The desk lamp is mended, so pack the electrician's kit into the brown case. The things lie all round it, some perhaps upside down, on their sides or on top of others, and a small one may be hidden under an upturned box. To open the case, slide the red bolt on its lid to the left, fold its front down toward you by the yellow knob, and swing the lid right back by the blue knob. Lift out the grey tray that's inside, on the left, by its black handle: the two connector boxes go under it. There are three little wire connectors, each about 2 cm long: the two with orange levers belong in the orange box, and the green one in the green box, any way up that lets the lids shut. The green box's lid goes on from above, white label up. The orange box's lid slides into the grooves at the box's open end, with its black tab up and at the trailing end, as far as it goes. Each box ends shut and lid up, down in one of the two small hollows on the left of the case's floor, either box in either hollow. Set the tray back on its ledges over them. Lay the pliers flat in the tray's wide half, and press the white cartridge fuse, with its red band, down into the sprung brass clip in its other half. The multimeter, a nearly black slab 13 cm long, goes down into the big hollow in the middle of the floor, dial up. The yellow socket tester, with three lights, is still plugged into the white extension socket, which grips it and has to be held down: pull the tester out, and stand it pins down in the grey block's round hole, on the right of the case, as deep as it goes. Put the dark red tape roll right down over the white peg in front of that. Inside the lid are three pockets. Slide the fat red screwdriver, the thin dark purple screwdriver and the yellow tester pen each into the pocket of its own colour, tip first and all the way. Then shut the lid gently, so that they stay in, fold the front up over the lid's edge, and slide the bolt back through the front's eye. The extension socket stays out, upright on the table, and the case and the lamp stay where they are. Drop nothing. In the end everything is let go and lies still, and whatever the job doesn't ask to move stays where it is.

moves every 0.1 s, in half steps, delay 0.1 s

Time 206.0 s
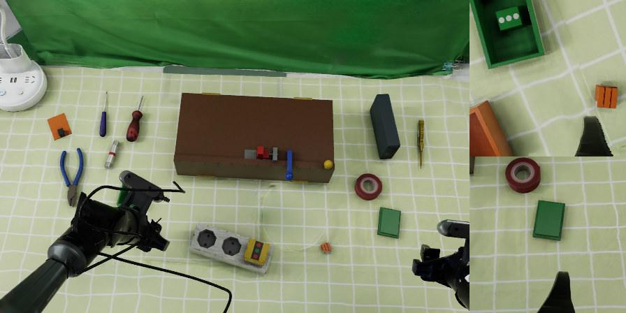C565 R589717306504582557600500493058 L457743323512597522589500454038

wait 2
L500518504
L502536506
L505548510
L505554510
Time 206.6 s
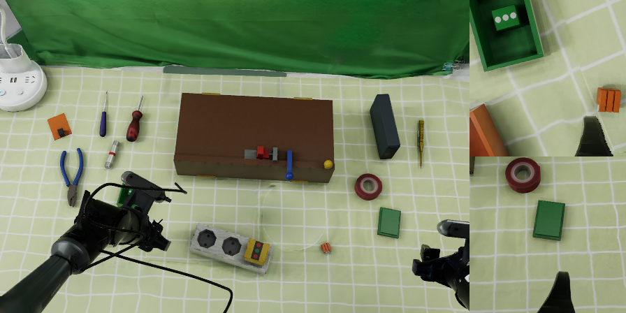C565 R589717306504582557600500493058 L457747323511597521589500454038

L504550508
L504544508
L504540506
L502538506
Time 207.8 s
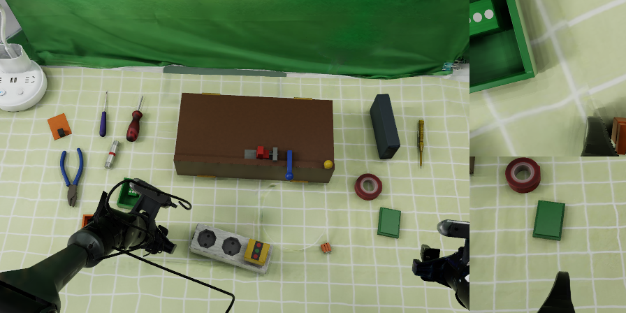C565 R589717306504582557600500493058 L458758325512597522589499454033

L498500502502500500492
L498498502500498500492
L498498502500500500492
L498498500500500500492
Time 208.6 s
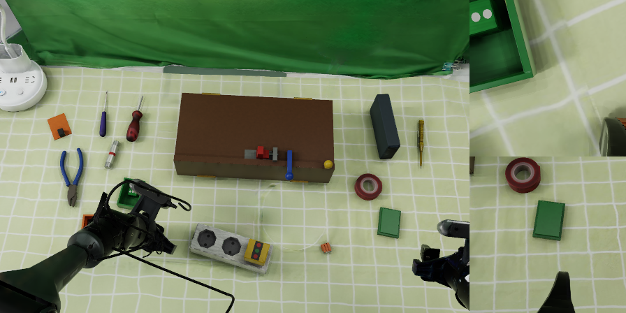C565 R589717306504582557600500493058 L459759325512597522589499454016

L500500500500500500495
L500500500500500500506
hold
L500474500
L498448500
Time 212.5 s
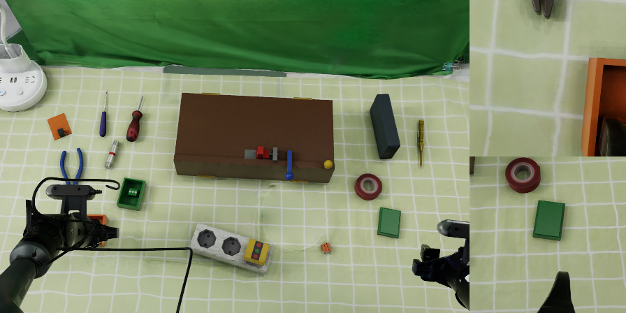C565 R589717306504582557600500493058 L427755324501597525600499501016

L498512500
L500504500
hold
L500504500498502500514
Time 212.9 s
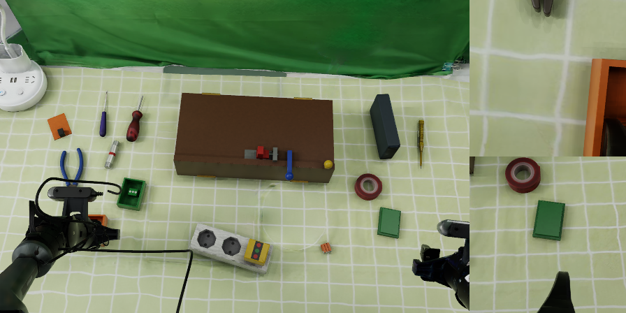C565 R589717306504582557600500493058 L427757324500597525600499502016

hold
L500502500500502500496
hold
hold
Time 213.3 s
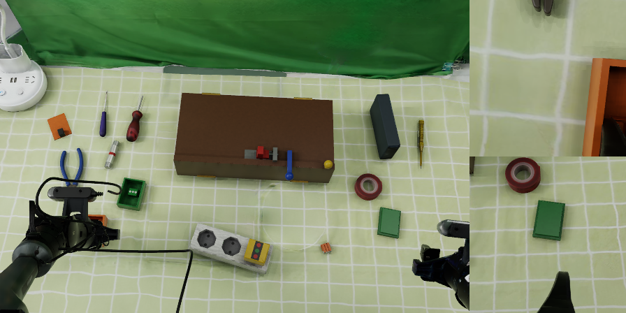C565 R589717306504582557600500493058 L427757324500597525600499501018

hold
hold
hold
L500488498
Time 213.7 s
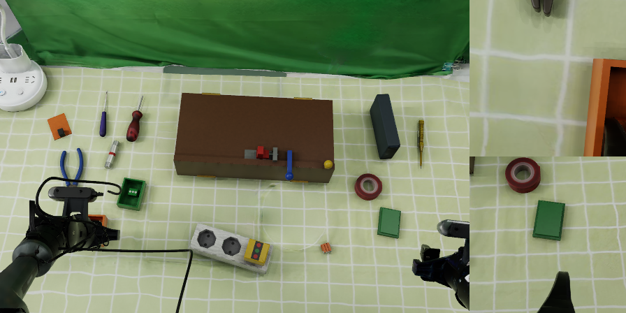C565 R589717306504582557600500493058 L427757324500597525600500500018

L500474496
L501452490
L501434488
L501430490
L501432490
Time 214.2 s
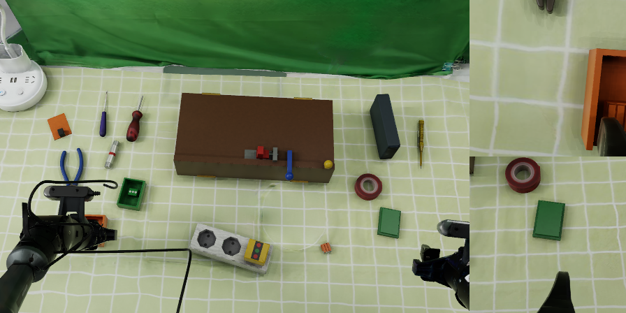C565 R589717306504582557600500493058 L427751322500597525600500500018

L502454494
L502472498
L502486500
L502488502
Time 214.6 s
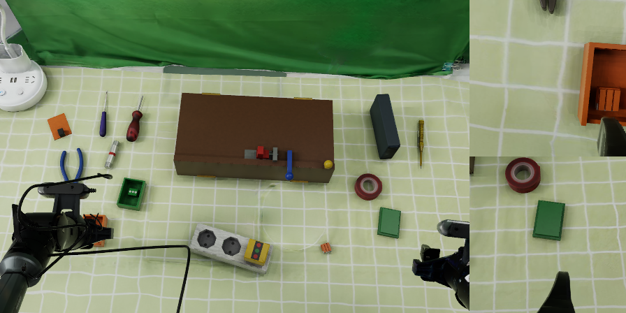C565 R589717306504582557600500493058 L427745321500597524600500500018

L502488504
L502488504
L502490504
L502494502
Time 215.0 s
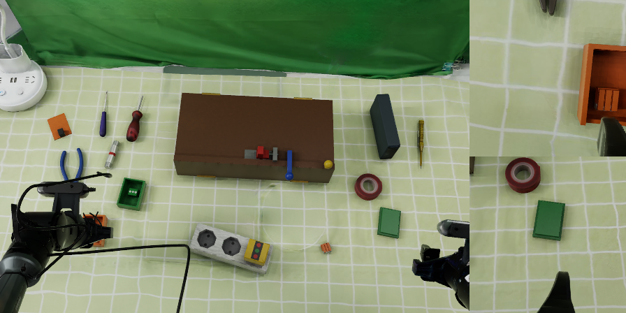C565 R589717306504582557600500493058 L427744322500597525600500500018

hold
hold
hold
L528494498500508500521
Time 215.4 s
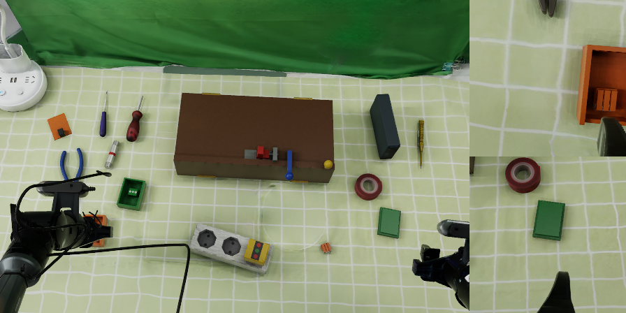C565 R589717306504582557600500493058 L427744322500597525600500501018

L554488497500516500521
L574484496500524500511
L580484496502526500500
L582484495502526500500
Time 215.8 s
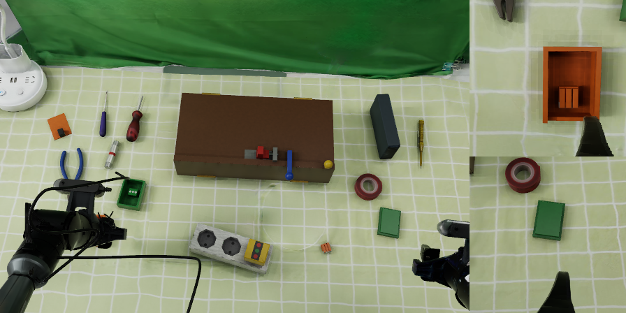C565 R589717306504582557600500493058 L438741321505597525599498489038

L558488497502520502500
L558488497502520502500
L566488496500522502500
L580486498500526502500
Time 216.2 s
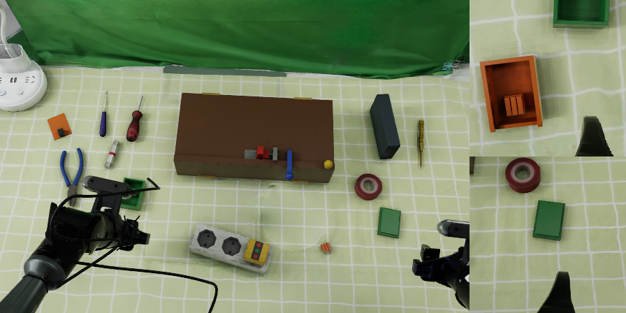C565 R589717306504582557600500493058 L448739321508596526598497479038

L560492497500520502500
L560498497500520502500
L568500496500522502500
L580500496500526502500
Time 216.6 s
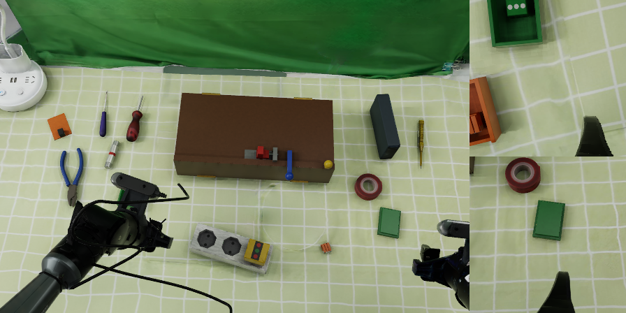C565 R589717306504582557600500493058 L462736320513596525594497465038

L560500497500520504500
L562502497500522504500
L568504498500524504500
L580506498502528502500
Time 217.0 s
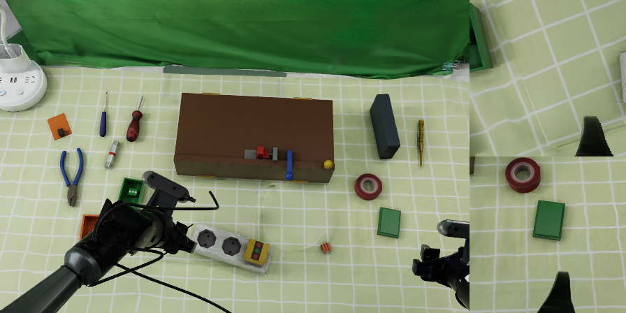C565 R589717306504582557600500493058 L472735320516596524589497455038

L560506499502522502500
L564506496502522502500
L574504498502526502500
L586504497502530502500
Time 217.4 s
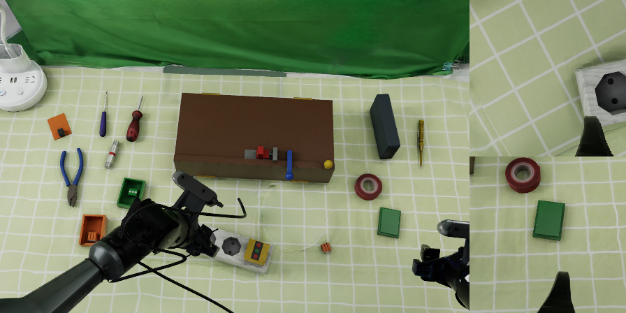C565 R589717306504582557600500493058 L485735320520595523582497443038

L564506496502524502500
L564508494502524502500
L574510494500524502500
L586508493500528500500
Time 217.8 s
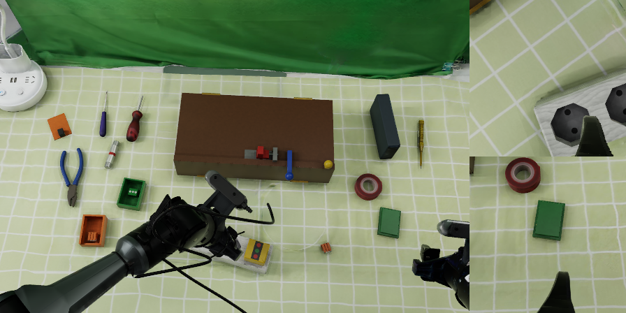C565 R589717306504582557600500493058 L497735320523595521573498432038

L566508492500522500500
L566512492500524502500
L574514492502526502500
L584516491502528502500
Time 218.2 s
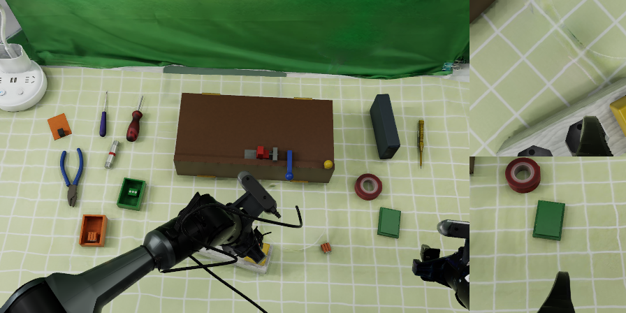C565 R589717306504582557600500493058 L508735320526595519565498424038

L564514492500522500500
L564516492500522500500
L572518492500526502500
L586522491502528502500
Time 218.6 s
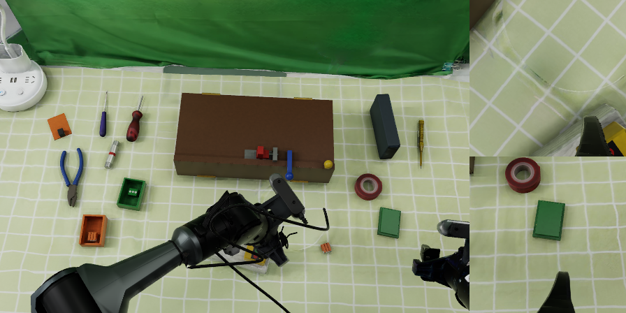C565 R589717306504582557600500493059 L521737319529594516553498415038

L564520490502522502500
L560518491502522500500
L556518491500520500500
L558516491500520500500
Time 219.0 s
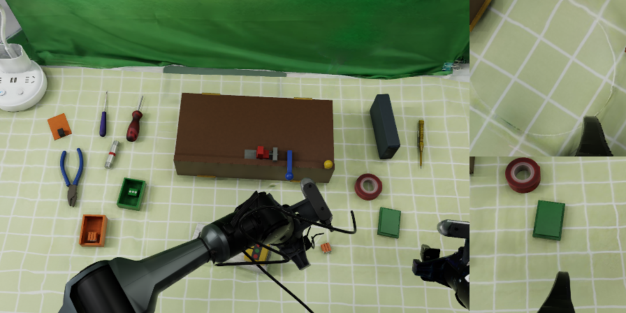C565 R589717306504582557600500493059 L532739319531594514542499409038

L550516491500518502500
L536514492500514502500
L530514492500512502500
L526514493500510502500
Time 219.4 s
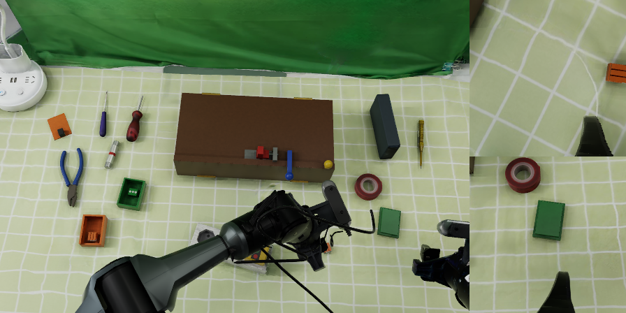C565 R589717306504582557600500493059 L539741318532594512536499407038

L524512493500510502500
L522512493500508502500
L520512493500508502500
L520510493500508500500
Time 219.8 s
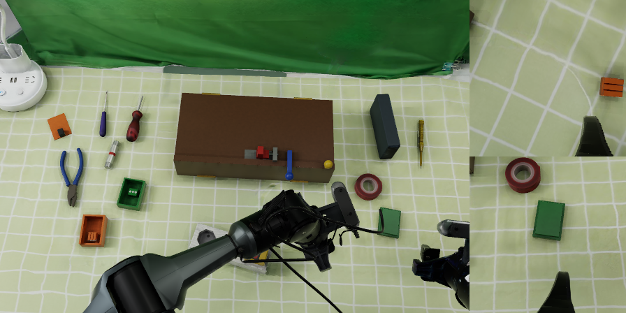C565 R589717306504582557600500493059 L542741318533594511532500405038

L520512493500508500500
L514510493
L508510492
L504508492
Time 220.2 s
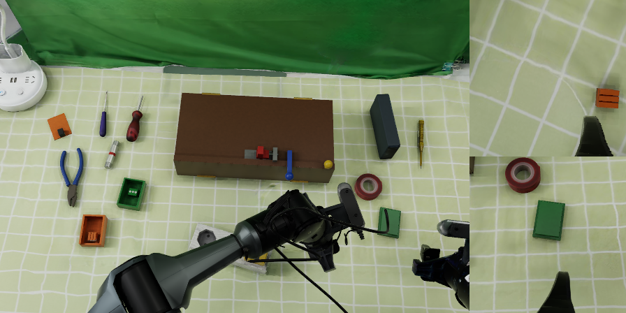C565 R589717306504582557600500493059 L544742318534594510529500404038

L504508494
L504508494
L504508494
L502508494
L502504496
hold
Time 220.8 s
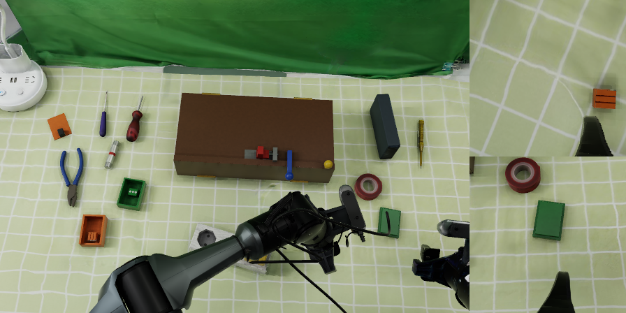C565 R589717306504582557600500493059 L545742317533594509528500404038

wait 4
L504518504
L508536506500500502500
L512550507
L517554511
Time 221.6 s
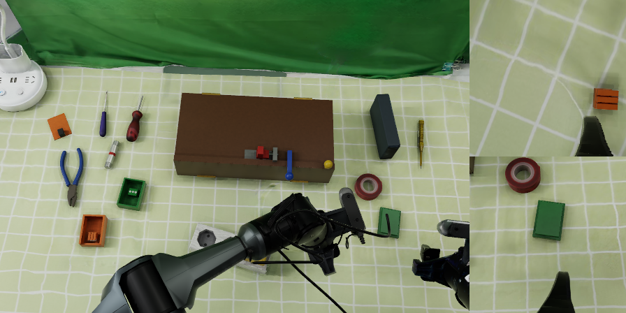C565 R589717306504582557600500493059 L545747317532595508528499404038

L517544511
L517536511
L517530509
L516530507
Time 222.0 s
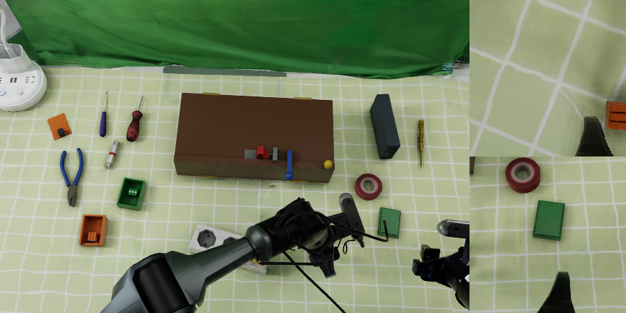C565 R589717306504582557600500493059 L547756318531595508528499404038

L512518507
L510506505
L508496506
L508494506
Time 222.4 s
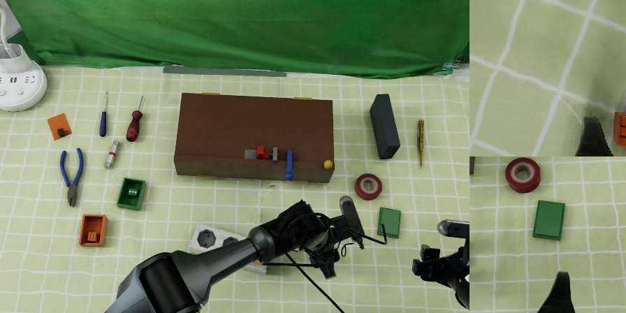C565 R589717306504582557600500493059 L547759318530595508528499404038

L506494506502498496495
L506496504502498496495
L506496504500498498492
L502498502500500498492
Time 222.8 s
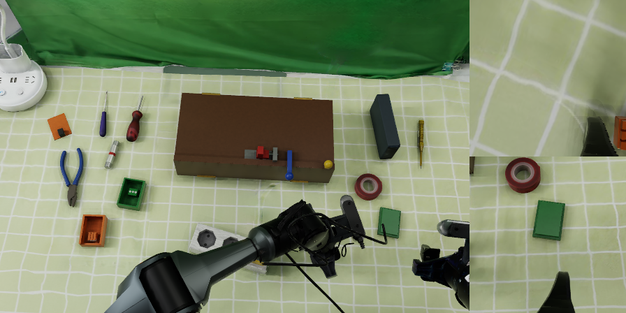C565 R589717306504582557600500493059 L548758319532594509528500404033

L500498500500500500492
L498500500500500500492
L498500500500500500492
L498500500500500500492
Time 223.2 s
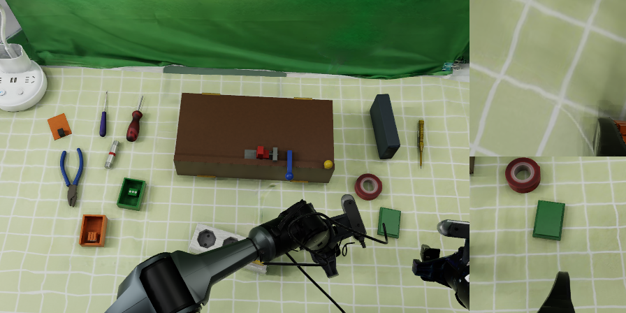C565 R589717306504582557600500493059 L549758319532594509528499404022

L498500500500500500492
L498500500500500502492
L498502500500500502495
L498502500500500500495
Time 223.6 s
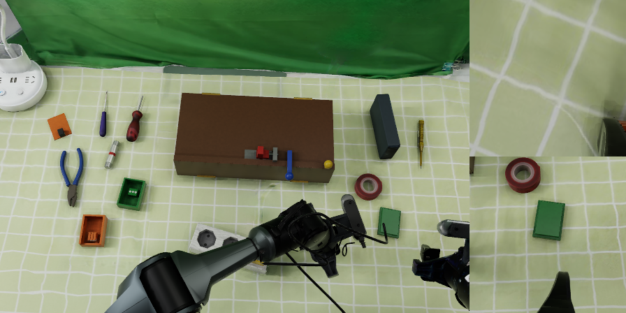C565 R589717306504582557600500493059 L549758319532594509528499404018

L498500500500500500506
hold
L498476500
L496450500
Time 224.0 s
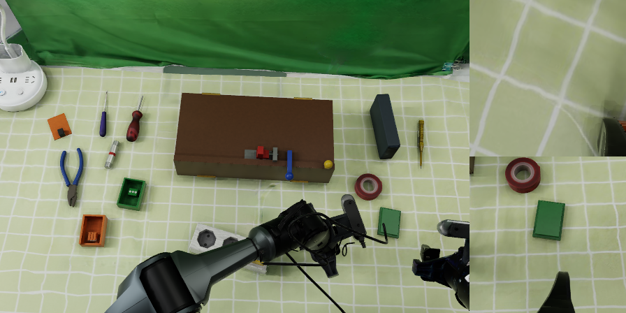C565 R589717306504582557600500493059 L549758319532594509528499404018

L474426501500492500500
L454410507500486500500
L433422512500478500500
L419444513500476502500
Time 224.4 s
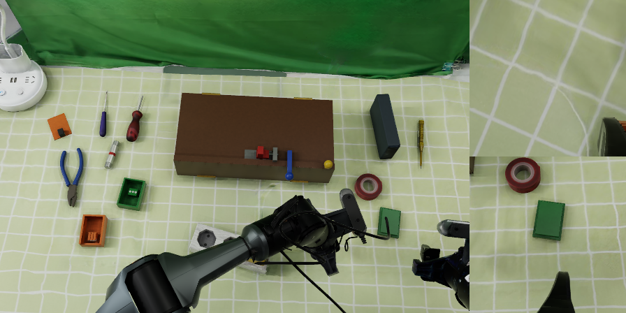C565 R589717306504582557600500493059 L546747318533594510531499405018

L411460517500474504500
L439476515500480504500
L439484517502480500500
L429490516502476500500
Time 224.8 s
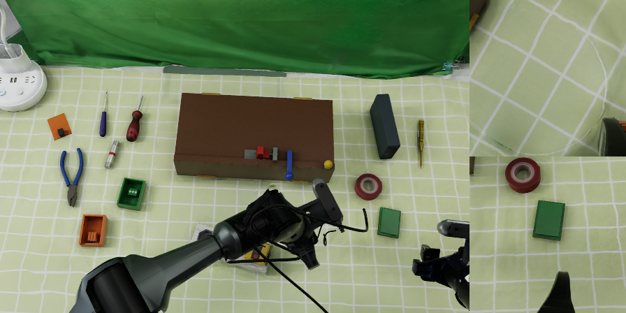C565 R589717306504582557600500493059 L533740319530594513543499410018

L415490517502472500500
L439490517502478500500
L439492519502478500500
L429498518502476500500
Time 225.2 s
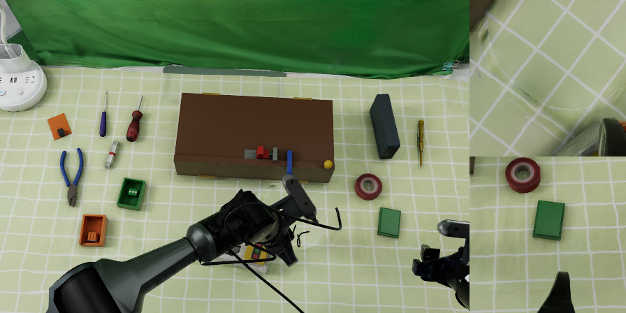C565 R589717306504582557600500493059 L522739320528595516553499415018

L415500517502472500500
L437498518504480498500
L437498518504480498500
L429498518502476498500
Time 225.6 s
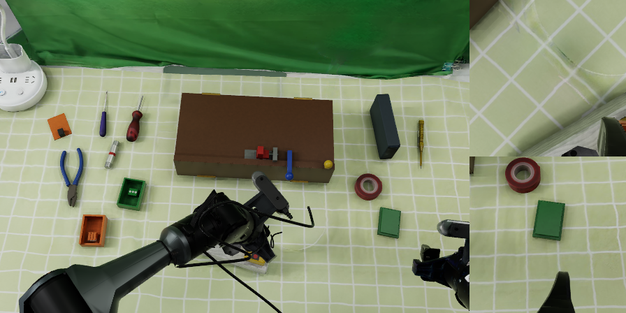C565 R589717306504582557600500493059 L510739321525595519563499423018

L415498519502472500500
L437498516502478500500
L437498516502478500500
L429498516502476500500
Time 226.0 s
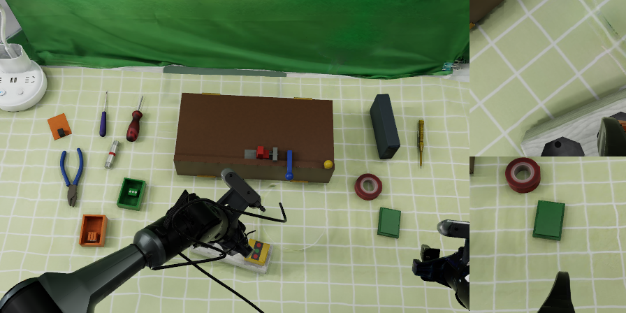C565 R589717306504582557600500493059 L499738323523595522573499431018

L415500517502474500500
L437500514504480500500
L435500514504480500500
L427498514502476500500
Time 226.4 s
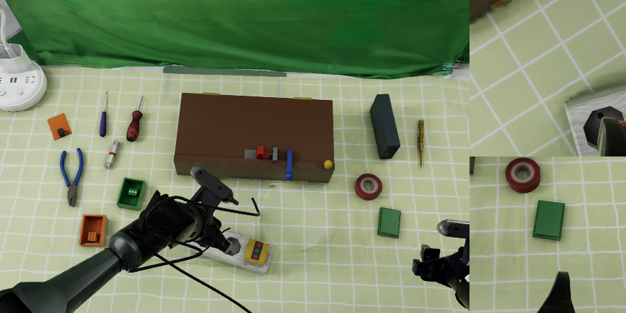C565 R589717306504582557600500493059 L487739324520595525581499441018

L413498517502472502500
L437500514502480502500
L435500512502480500500
L427500512502478500500
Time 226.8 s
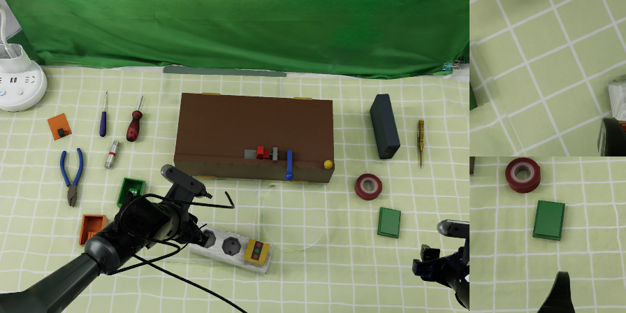C565 R589717306504582557600500493059 L476738325516595528587499451018

L413500515502472500500
L437500512502480500500
L436500510502480500500
L429500512502478500500
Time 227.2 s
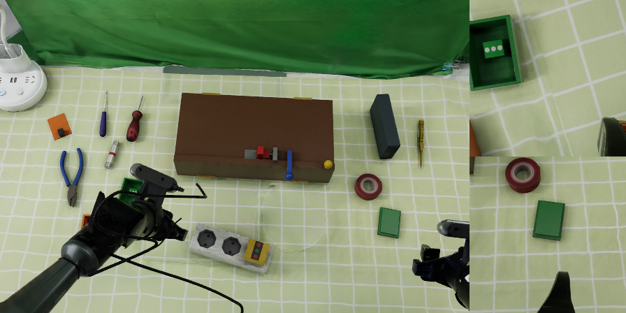C565 R589717306504582557600500493059 L464738327513595530593499463018

L415500513502474500500
L436500510500482500500
L438506507500482500500
L430512508500480500500
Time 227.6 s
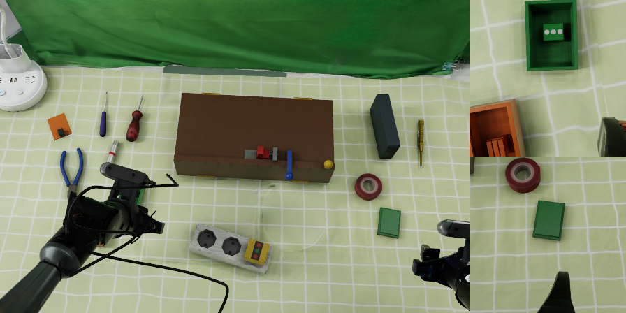C565 R589717306504582557600500493059 L452739328509595531597500475018

L416518509500474500500
L440512507502482500500
L448516507502484500500
L450518509502484500500
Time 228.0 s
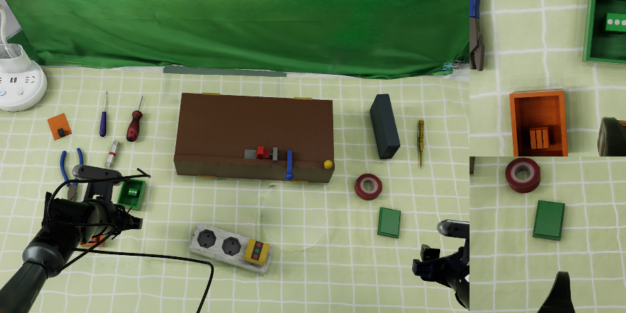C565 R589717306504582557600500493059 L441741329504595532599500486018

L448520509502484500500
L454522507500486500500
L466520504498490500500
L474518501498492498500
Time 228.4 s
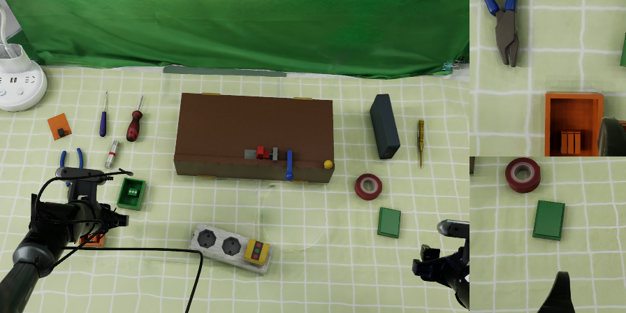C565 R589717306504582557600500493059 L433743330502594533600500495018

L478518501498494498500
L480518503498494500500
L482518503500494500500
L482516501500494500500
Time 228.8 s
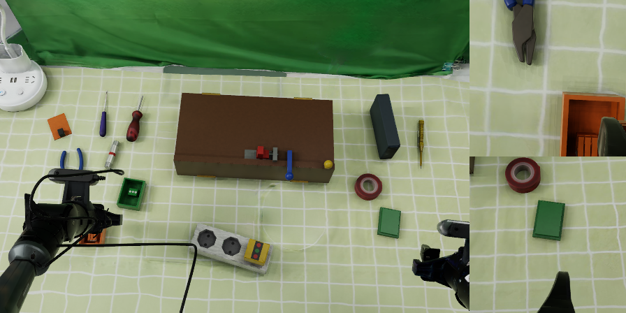C565 R589717306504582557600500493059 L430745330501594533600500498018

L480516501
L482514501498494500500
L488512501
L492510500
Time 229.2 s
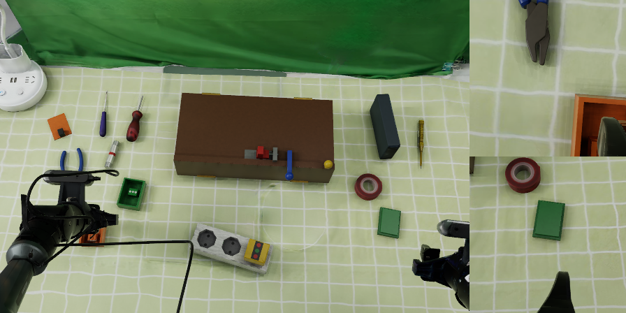C565 R589717306504582557600500493059 L428746330500594534600500500018

L494508500
L496508500
L496508500
L496506500
L496506500
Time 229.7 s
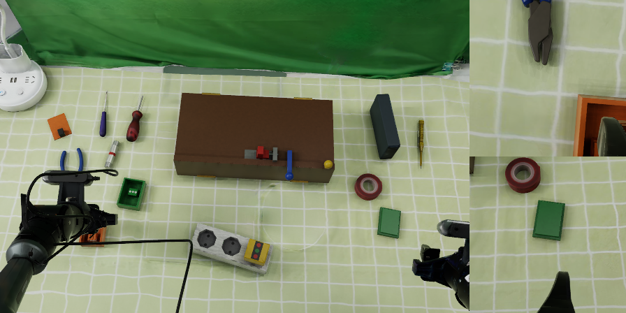C565 R589717306504582557600500493059 L428747331500594533600500500018

L498504500
hold
hold
hold
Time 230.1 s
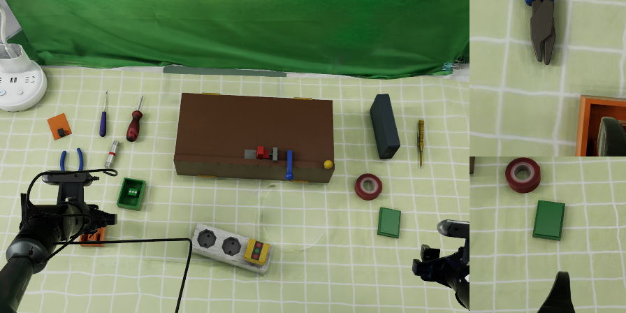C565 R589717306504582557600500493059 L427747331500594533600500501018

L500514498500502500500
L500528498
L500536500
L500536502
L500532502
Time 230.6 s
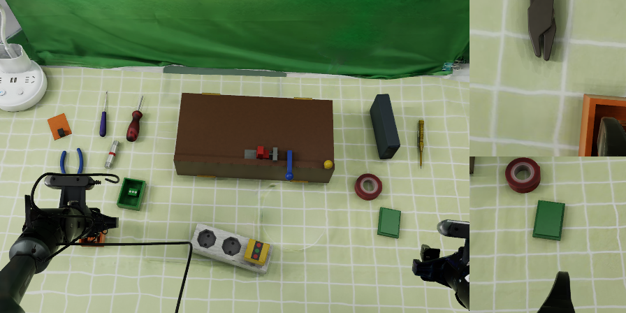C565 R589717306504582557600500493059 L427752330500595532600500501018

L500530502
L500520502
L500510502
hold
